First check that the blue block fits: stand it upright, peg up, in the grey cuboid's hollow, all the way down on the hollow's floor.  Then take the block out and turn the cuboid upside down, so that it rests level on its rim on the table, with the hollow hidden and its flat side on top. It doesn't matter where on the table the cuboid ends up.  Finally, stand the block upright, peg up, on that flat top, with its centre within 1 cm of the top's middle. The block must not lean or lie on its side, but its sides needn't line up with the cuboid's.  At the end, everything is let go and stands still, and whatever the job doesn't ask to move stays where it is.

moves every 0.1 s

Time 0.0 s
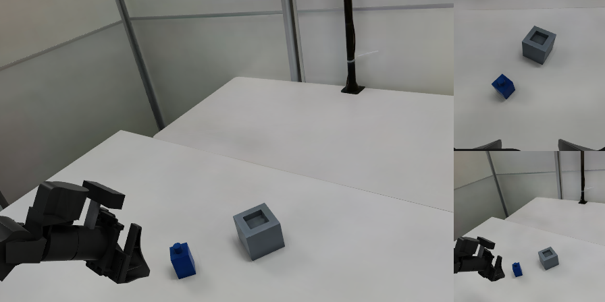C532 R424639383547569555577498436073

R500504506501503499500
R499508512501506498500
R499515522502512497500
R499525529502517497500
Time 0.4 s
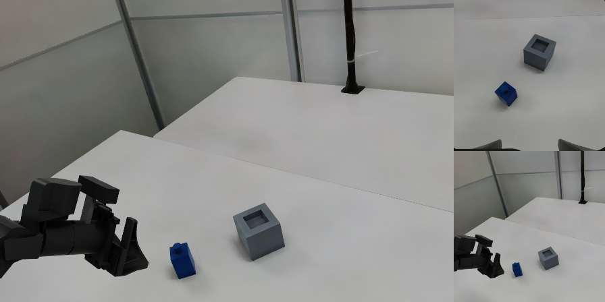C532 R423638388552565556574498433073

R501536532501522498500
R504543533501526498500
R506536523500523498500
R507533522502523496500
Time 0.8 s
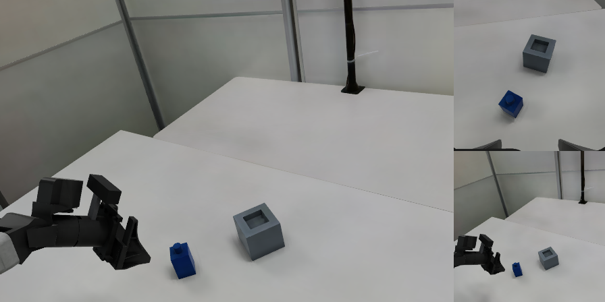C532 R421646399562563547562498422073

R507530524503525495500
R505529521502521496500
R503532524501521496500
R505525524503522495500
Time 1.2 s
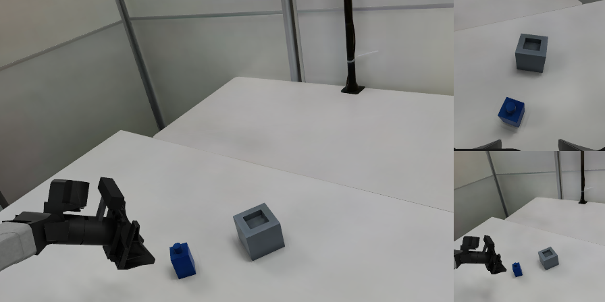C532 R421653405570560537549497413073

R505518524504520494500
R503517522504518495500
R503515517503516495500
R503515515502514496500
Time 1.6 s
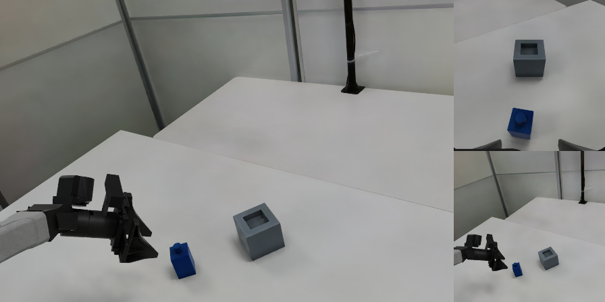C532 R422657414579555528533500406073

R501517511500512497500
R500517506499510498500
R499517502497508498500
R498518500495507499500
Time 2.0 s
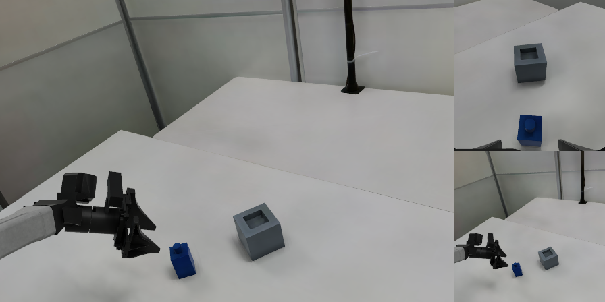C532 R423658419583551524525504403073

R497519500494507499500
R497521500494506499500
R496522499494506500500
R497520495493504500500
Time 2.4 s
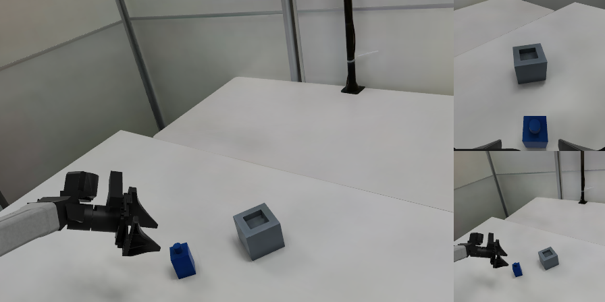C532 R423659421584550520520505402073

R497517494493503500500
R497516493493502500500
R497515493493502500500
R496515494493501500500
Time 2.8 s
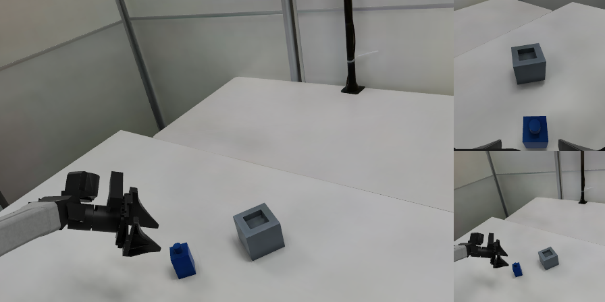C532 R423660421585550519519505402073

R496516494492501500500
R497515494493501500500
R498510495495501501500
R500503497
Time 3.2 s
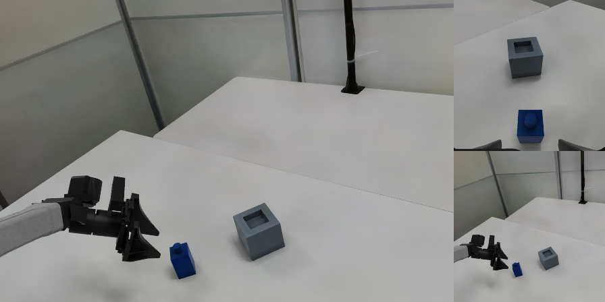C532 R422664420585551515518499402073

hold
R501498501
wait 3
R507509502
R513519503
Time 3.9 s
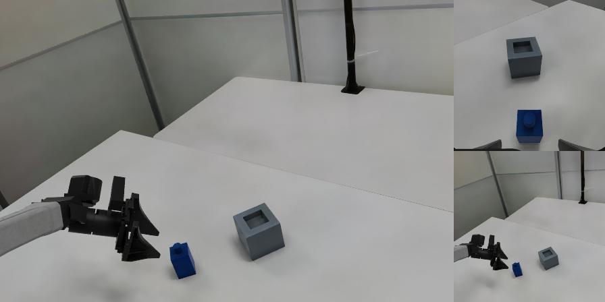C532 R422664420585551515518499402073

R520530505
R526540505
R522536502
R520533504
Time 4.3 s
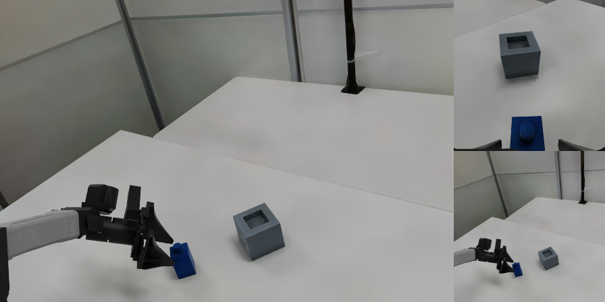C532 R428673420586550511515497401073

R517529508502496501500
R512522509503496501500
R507517506502496501500
R503511504501496501500
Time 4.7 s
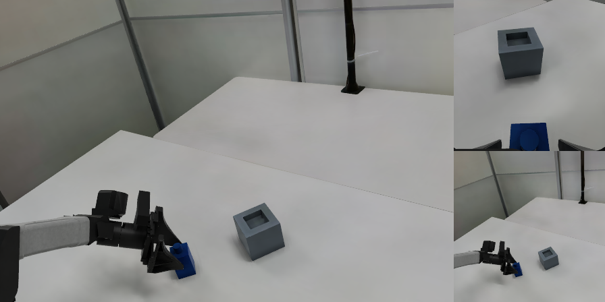C532 R432677421586549513515499401073

R501508503501496502500
R500509502501496502500
R500510500500497502500
R500508499500498502500
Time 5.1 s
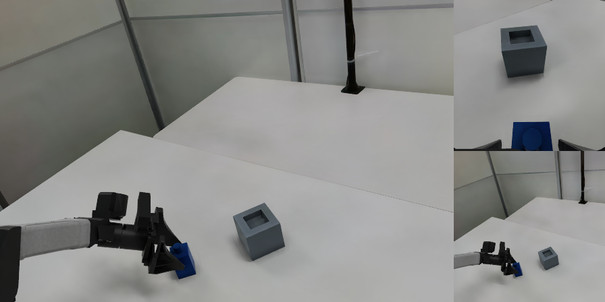C532 R432679422585550515517499402073

R501503500
R501501501500499501460
R500501500500499500460
R500501499499500500471
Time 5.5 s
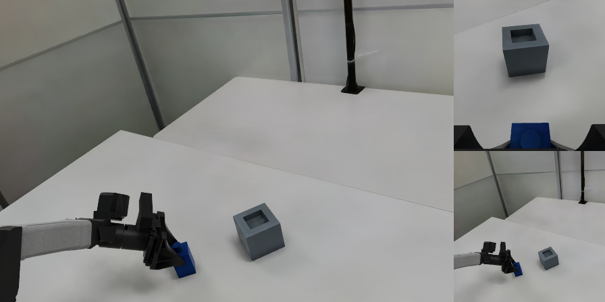C532 R432679422585550516519500402042

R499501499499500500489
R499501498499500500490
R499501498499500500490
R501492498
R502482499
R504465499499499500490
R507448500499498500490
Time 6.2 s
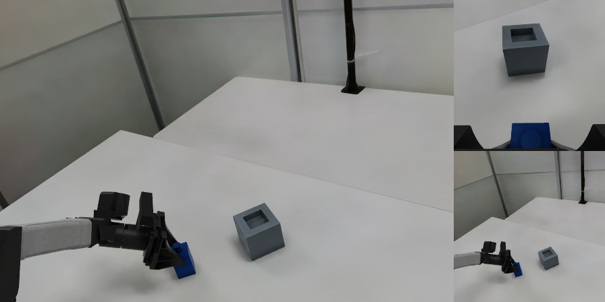C532 R432678422584552515519498402042

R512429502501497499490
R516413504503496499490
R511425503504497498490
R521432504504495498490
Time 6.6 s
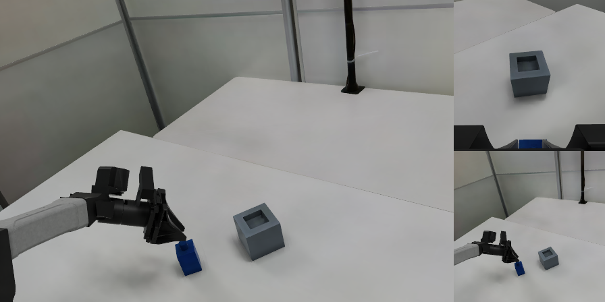C532 R438661425584551519522500402029

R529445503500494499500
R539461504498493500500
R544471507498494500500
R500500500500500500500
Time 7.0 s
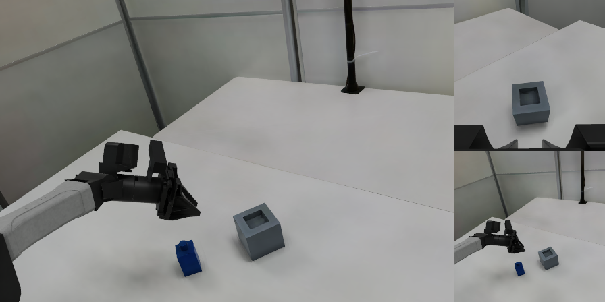C532 R450647426585548523524504403031

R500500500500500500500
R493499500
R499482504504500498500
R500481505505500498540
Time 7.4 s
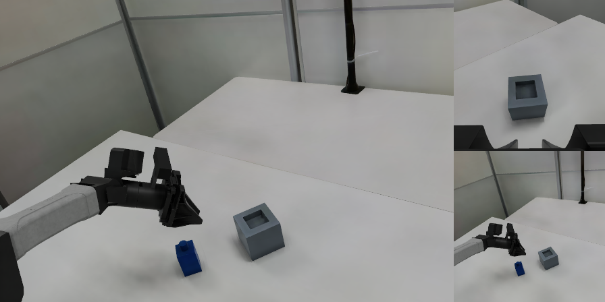C532 R450653425584551521524500403037

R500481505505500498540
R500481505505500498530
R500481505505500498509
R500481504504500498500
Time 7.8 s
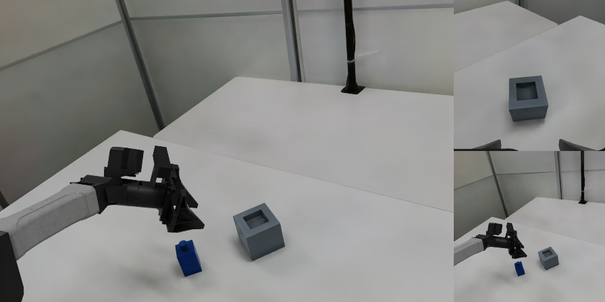C532 R450651425584550522524501403074

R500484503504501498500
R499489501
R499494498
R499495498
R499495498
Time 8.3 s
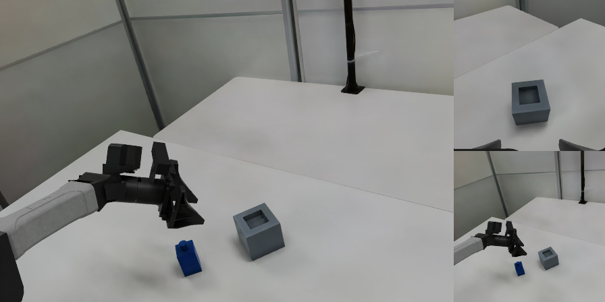C532 R450649426584549522524503403074

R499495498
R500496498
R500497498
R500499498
